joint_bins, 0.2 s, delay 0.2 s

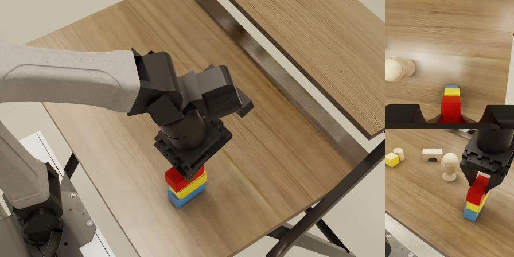R joints -20 78 56 -51 -9 -25, 237 -78 85, 32 5 -95, 11 -99 -1, 27. Camera -8 -486 900, 31 47 -82, 84 -55 0

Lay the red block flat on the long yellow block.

128 128 127 129 128 128 0
